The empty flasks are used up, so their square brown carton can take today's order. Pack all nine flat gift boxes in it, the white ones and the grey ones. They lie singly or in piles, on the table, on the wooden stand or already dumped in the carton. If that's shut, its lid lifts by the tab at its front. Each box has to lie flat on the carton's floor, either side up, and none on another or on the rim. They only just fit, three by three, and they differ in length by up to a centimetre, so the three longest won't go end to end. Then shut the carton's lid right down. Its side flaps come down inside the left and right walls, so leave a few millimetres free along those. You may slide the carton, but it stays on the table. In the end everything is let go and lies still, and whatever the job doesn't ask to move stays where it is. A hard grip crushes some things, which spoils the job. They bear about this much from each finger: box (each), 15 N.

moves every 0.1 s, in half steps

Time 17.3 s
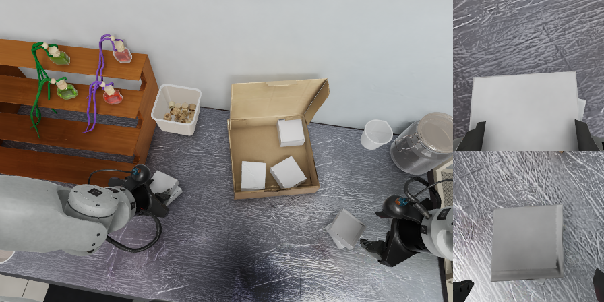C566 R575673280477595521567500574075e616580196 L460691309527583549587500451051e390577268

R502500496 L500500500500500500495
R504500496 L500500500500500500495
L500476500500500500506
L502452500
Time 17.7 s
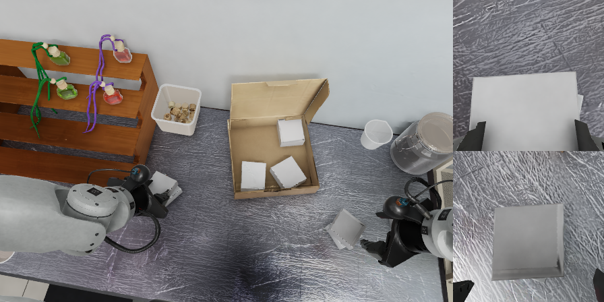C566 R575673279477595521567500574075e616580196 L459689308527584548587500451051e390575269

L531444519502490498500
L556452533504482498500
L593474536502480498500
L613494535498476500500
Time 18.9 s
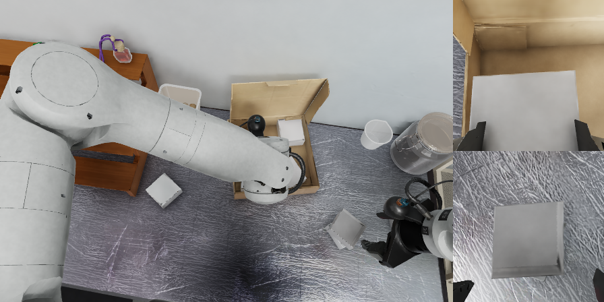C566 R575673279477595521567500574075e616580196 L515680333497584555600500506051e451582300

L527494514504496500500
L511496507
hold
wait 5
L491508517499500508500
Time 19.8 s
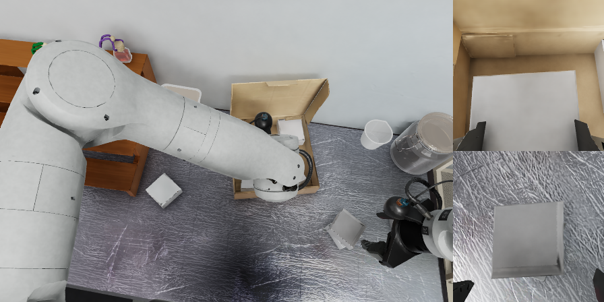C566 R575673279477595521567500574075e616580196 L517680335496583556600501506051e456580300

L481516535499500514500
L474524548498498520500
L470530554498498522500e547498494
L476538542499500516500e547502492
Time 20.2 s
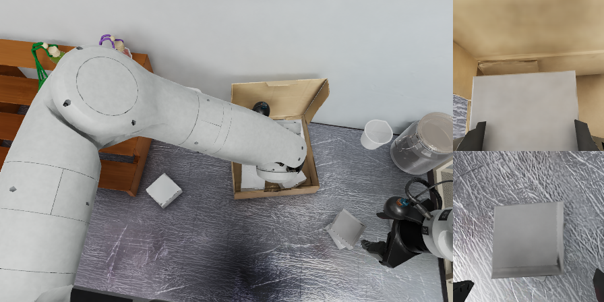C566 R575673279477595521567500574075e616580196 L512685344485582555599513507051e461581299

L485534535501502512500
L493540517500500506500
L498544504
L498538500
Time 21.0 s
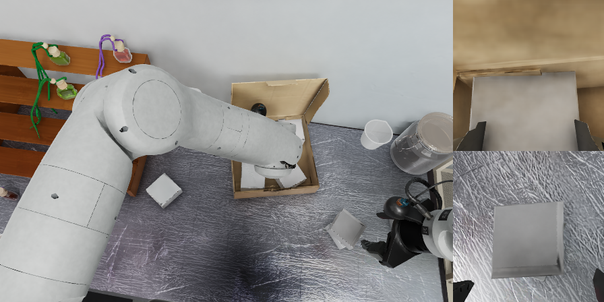C566 R575673279477595521567500574075e616580196 L511696350483582555598517506051e471584297

L498506500500500502506
L498504498
L498504496
L498504496
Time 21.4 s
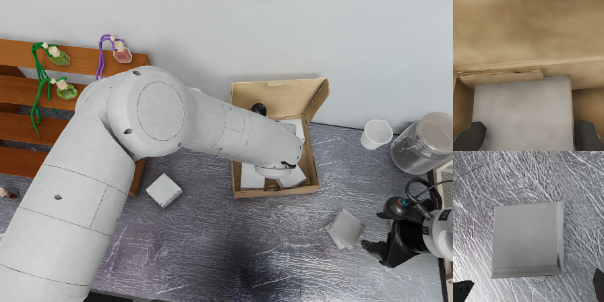C566 R575673279477595521567500574075e616580196 L511696350482581555598517506057e472584297

L498504496
hold
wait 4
L503480488
L506462474
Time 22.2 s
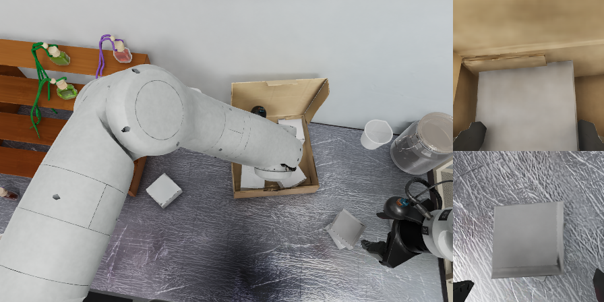C566 R575673279477595521567500574075e616580196 L511695347482582554598518506057e470583297

L514438455496502496500
L515430437493502493500e451456510
L519440415483506487500e429468514
L523460393474508478500
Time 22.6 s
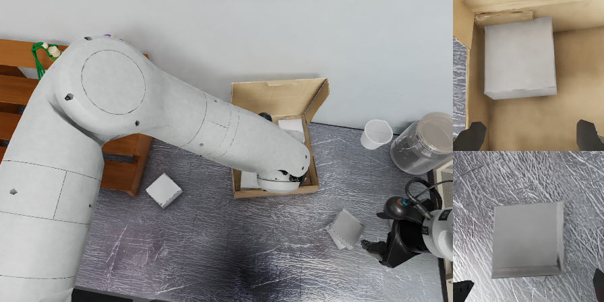C566 R575673279477595521567500574075e616580196 L514685331489588546599512501057e462575298

L517466395474508480512
L516468405475508482512
L511476435483508489507e450506504
L507482458489506493500e461516505
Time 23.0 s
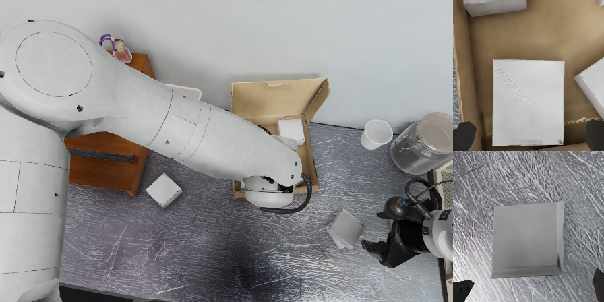C566 R575673279477595521567500574075e616580196 L516680314500595532600501494068e452573299

L506496478494502496500
L502498494
hold
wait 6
L499516510510500499500
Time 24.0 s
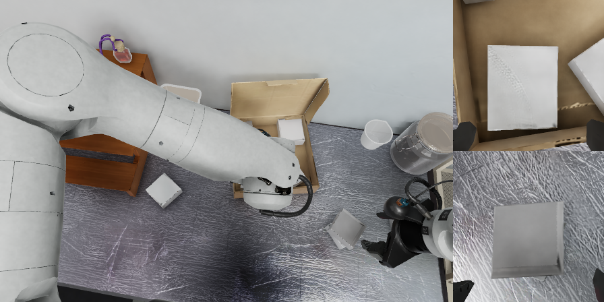C566 R575673279477595521567500574075e616580196 L517679313502594533600500494068e451575299

L501532518518500497500
L499554516526502500500
L498564522532504501500
L497556512524504502500
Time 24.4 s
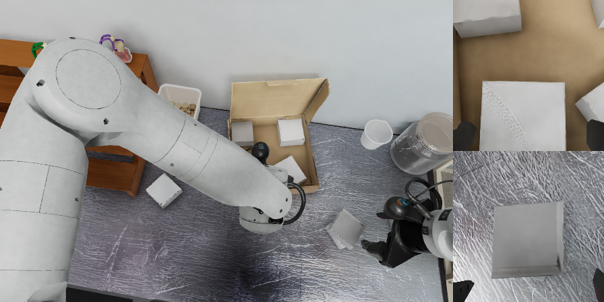C566 R575673279477595521567500574075e616580196 L517688319504586551600499494068e457579299

L498540506516502501500e551510494
L502520502508502499500e537496495
L500504502
hold
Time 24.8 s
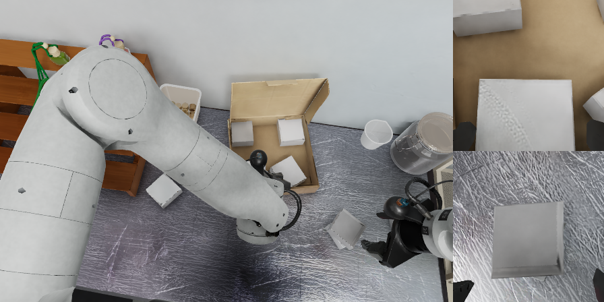C566 R575673279477595521567500574075e616580196 L517692319505583556600499493068e462580299

hold
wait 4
L502512500
L500524500
L500530498
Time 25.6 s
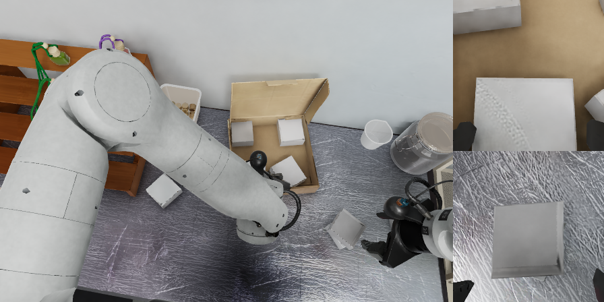C566 R575673279477595521567500574075e616580196 L517694319505583556600499493068e463581299

L500528498e522510496
L500518498500500500495e518502495
L500504502502500502495
L502498502500500500491
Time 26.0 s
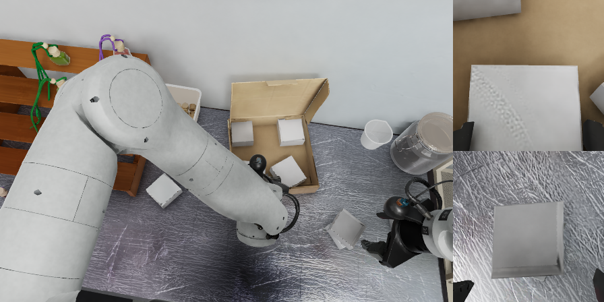C566 R575673279477595521567500574075e616580196 L517697319504583556600500493063e466583298

L500500502500500500491
L500500502500500500491
L500500502500500500491
L500500500500500500495
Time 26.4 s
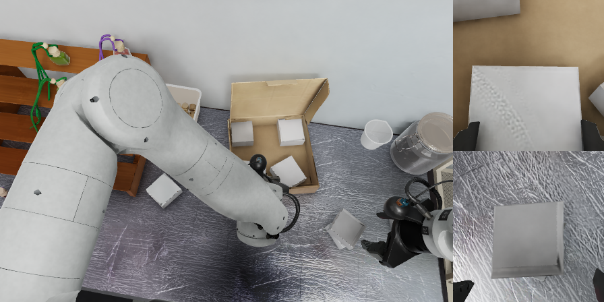C566 R575673279477595521567500574075e616580196 L517697319504583556600500493058e466582298

L500500500500500500495
L500478506500500500495
L501454510500500500506
L517434534502494500500
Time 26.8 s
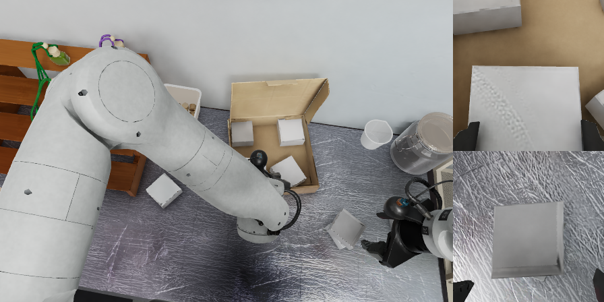C566 R575673279477595521567500574075e616580196 L517692320503583555600500493058e465579298

L532430553502488500500
L548438570502482498500
L556448573502480498500
L548464554502484498500e516518497
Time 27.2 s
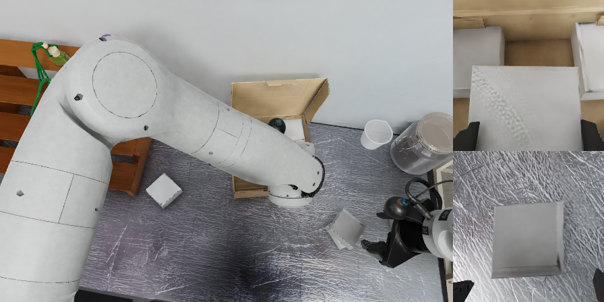C566 R575673279477595521567500574075e616580196 L525680333496583556600501505058e467575297

L535478535500490498500e508522501
L515498509
L504500502
L502502494
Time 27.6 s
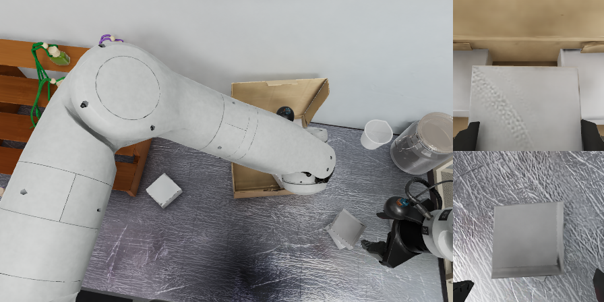C566 R575673279477595521567500574075e616580196 L528679337495583556600500509058e468578297

L502502496
L502502496
L500502496
L500502496
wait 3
R494518505 L499512518
R485536511502500502500 L495524536502498498500
R477556510503500506500 L492536553
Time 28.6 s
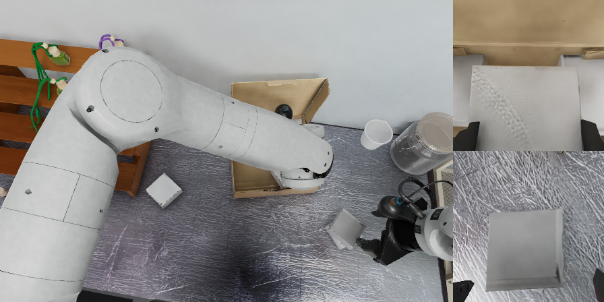C566 R574677281476594523567499574075e617582199 L528682341496583556600499509058e468580297

R475568512505502508500 L489544557
R479556508502502506500 L492544544
R484540503500502504500 L494544526502498498500
R492520503 L499536516
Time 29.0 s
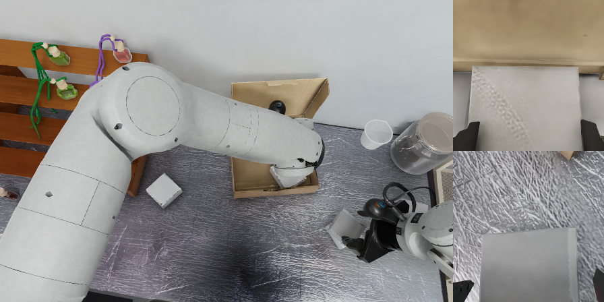C566 R570687283473593525568500573075e618587203 L527691348496583556599497510058e472584296

R496508498 L497530516
L499520514
L499514512
L497506508500502502514
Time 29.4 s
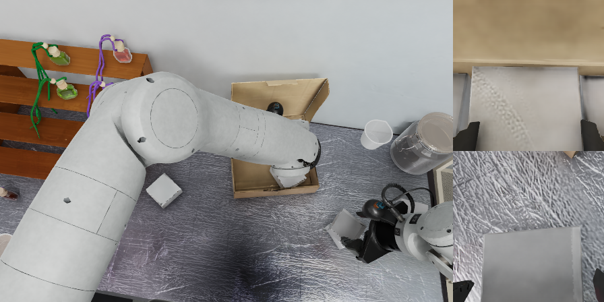C566 R570687283473593525568500573075e618587203 L527695350496583556600498510060e476585295

L498502504500500502506
hold
hold
hold
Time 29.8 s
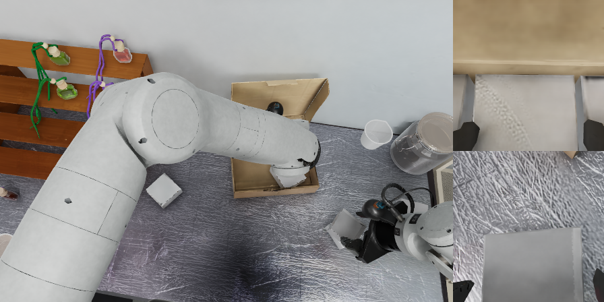C566 R570687283473593525568500573075e618587203 L527695350496583556600498509064e476584295

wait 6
R500512500 L501480488
R500524500 L502460474
R500528496 L491446461498506498500
R500526496 L476440454498512498500e430454518
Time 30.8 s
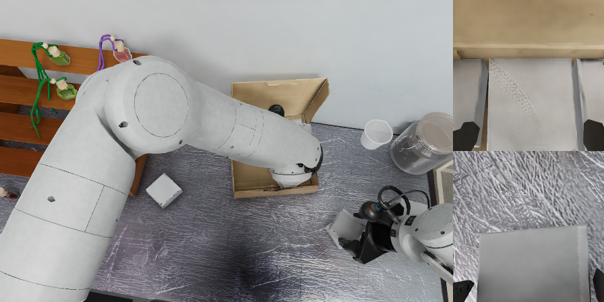C566 R570691283473593525568500573075e618589204 L525688344497583556600499507064e471578296

R500516498500500500495 L442456453494522500500e396460524
R500506498500500500495 L418480449488528499500
R502500500500500500491 L392490449488532501511
R500500500500500500491 L384488446488536503511
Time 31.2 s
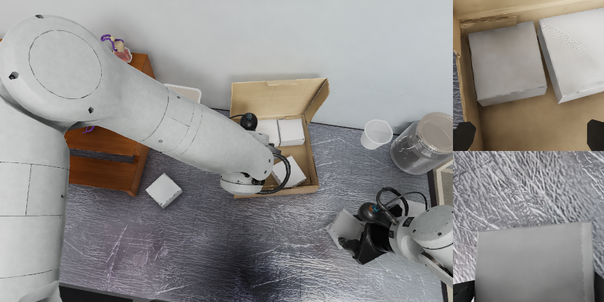C566 R570693283473593525568500573066e618590205 L509684332509587549599499484071e450568298

R500500500500500500491 L378486446488536503506e375444478
R500500498500498500491 L380484446490536503500e378448468
R500500498500498500491 L378488444490534505500
R500500498500500500491 L380488444490534505500
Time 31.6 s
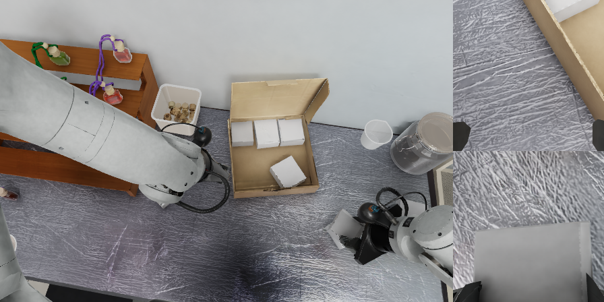C566 R570693283472593525568500574057e618589205 L485683320518591537590500457075e428558291

R500500500500500500491 L382486444490536505500
R502500500500500500492 L382484444489536507500
R500476500500500500491 L394486451491530507500
R498452500500502500495 L405486458494526505500e439468437
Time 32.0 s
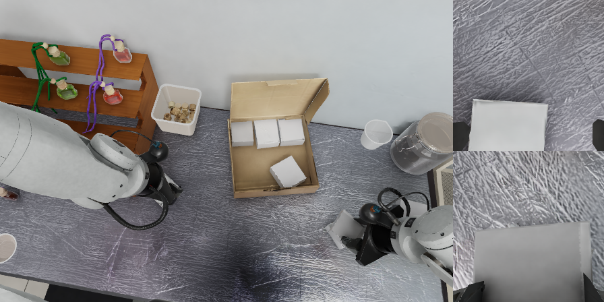C566 R570690282472593525568501573054e618589205 L463681308522594525576500435075e415548280

R474446522502510500495 L432490470496520504500e454480452
R453454538502518500495 L457492482498512502500
R417470557502528500506 L481496490
R398482570502536500500 L494498496
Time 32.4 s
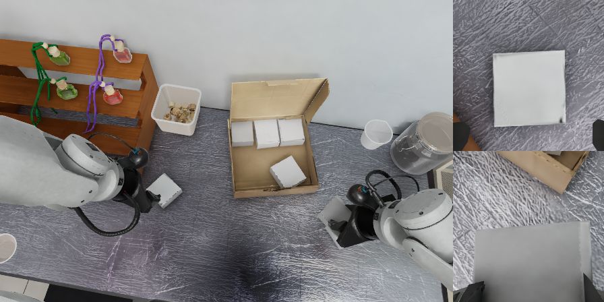C566 R560683291478593529581500559054e617594211 L455680305522595522571500429075e410546274

R382488573502538502500
R379490576502542500500e454616617
R371490580502546500500e427622632
R363490585500552500500e400618648
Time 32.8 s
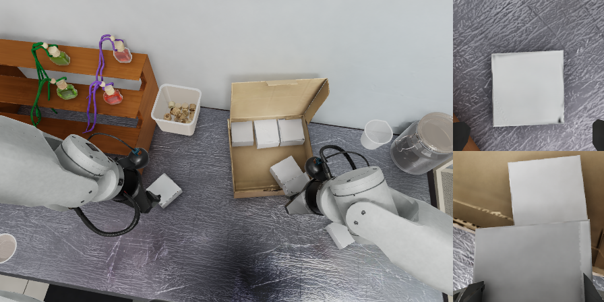C566 R540682304487592536594500535054e609612231 L455680305522595521570500429075e410546274

R365492579498550500500e385596649
R374490574498546500500e378566639
R416492549500526500500
R459496535500516500500
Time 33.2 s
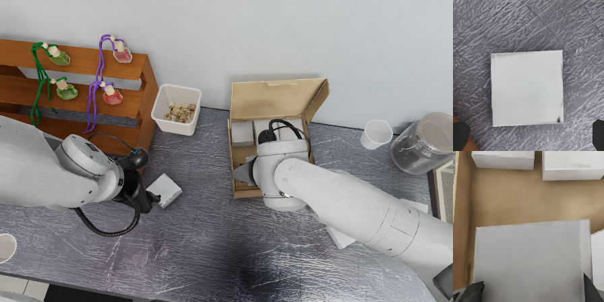C566 R520681316496593537600501508055e591624252 L455680305522595521570500429075e410546274

R481498516500508500500
R493496507e497488516
R502498504e503486510
R502498504
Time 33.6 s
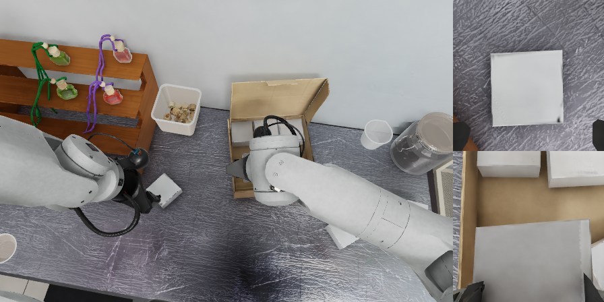C566 R518681318497593537600501506055e589623255 L455680304522595521570500429075e410546274

hold
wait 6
R493508517500500506500
R487516537499500514500
R484522553498500520500
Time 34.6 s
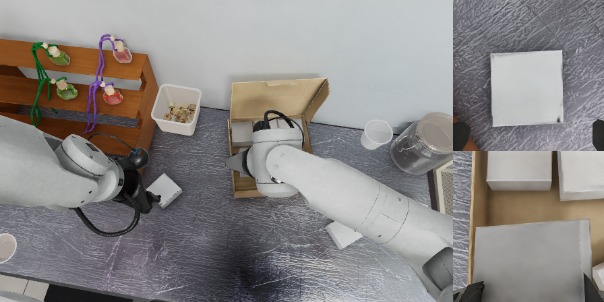C566 R516683323490592537599508507055e588623256 L455680304522595521570500429075e410546274

R481528559498500522500e493498507
R488538543499500516500e492504505
R498542530499500508500
R499544512
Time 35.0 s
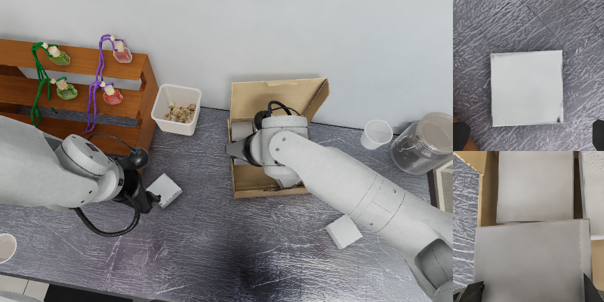C566 R513689332481591537598518507055e586624257 L455680304522595521570500429075e410546274

R500542504
R500536502
R498530504
R498524506
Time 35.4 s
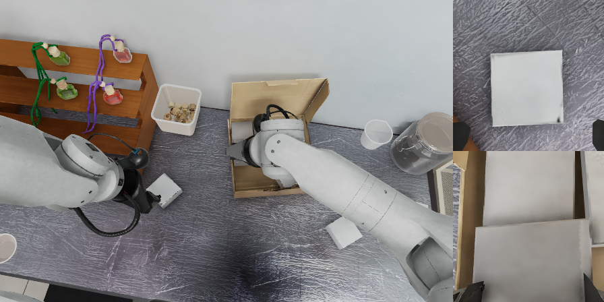C566 R513695334481591537598518507055e585626257 L455680304522595521570500429075e410546274

R498518504
R500510500498500500514
R500506498500500500506
R498504498
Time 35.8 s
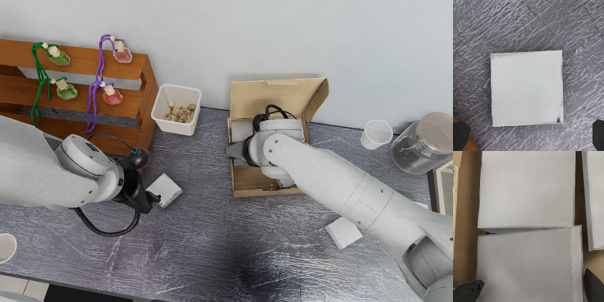C566 R513697334481591537598518507062e584626257 L455680304522595521570500429075e410546274

R498504496
R498502496
R498502496
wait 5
R505478490
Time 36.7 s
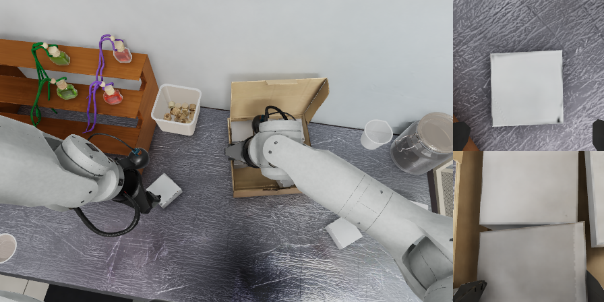C566 R513697333481591536598518507061e585626257 L455680304522595521570500429075e410546274

R508454481
R528438474500490496500
R549434466501482492500
R584448459499470486500
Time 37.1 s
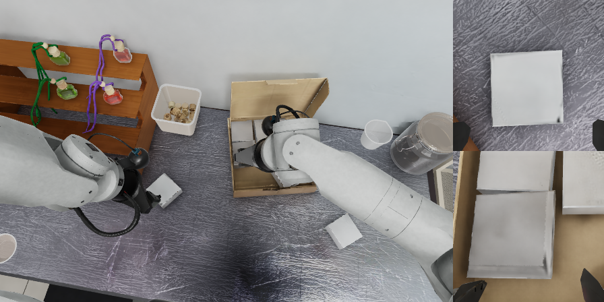C566 R518688327481592533598515513061e591622254 L455680304522595521570500429075e410546274

R600460452499458482500
R606470454501460482512
R596474454501462482512
R571480466501472488507
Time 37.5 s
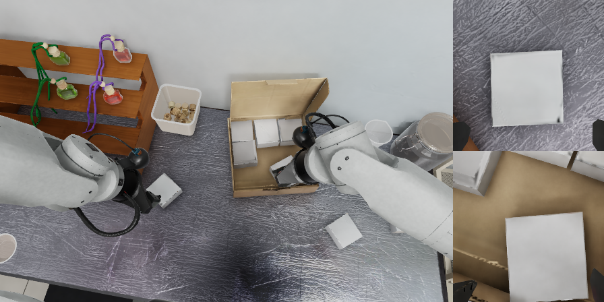C566 R540682315484595527590503543072e606611242 L455680304522595521570500429075e410546274

R546484482501482492500e532440483
R525492492500492494500
R510494501
R502496502
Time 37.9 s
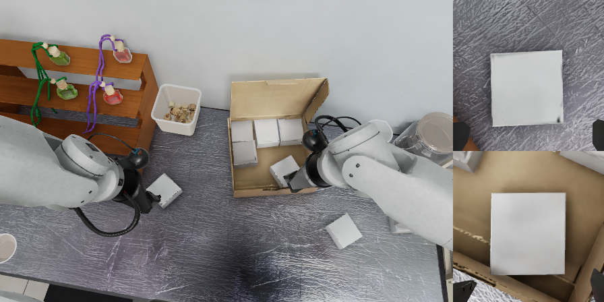C566 R544680313485595526588501548072e609605240 L455680304522595521570500429075e410546274

R502496504
R502498504
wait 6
R493516507502500502500
R489532515504500502500
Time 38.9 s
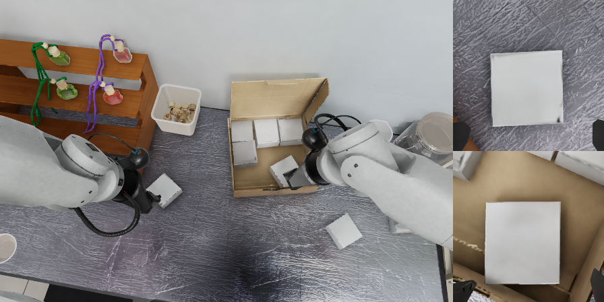C566 R544682316485595529588499548072e609605241 L455680304522595521570500429075e410546274

R481556516504500504500
R478566522506502504500e484512523
R483556513504502504500e488502523
R491536509
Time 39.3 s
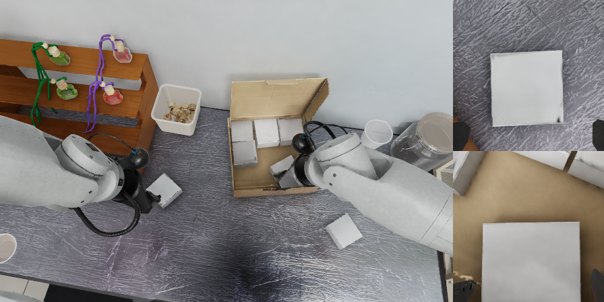C566 R540692320483593533588500547072e606608245 L455680304522595521570500429075e410546274

R496516506
R496506500
R498502498
R498502498
R498502498
R498502496
R498502498
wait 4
R500512500
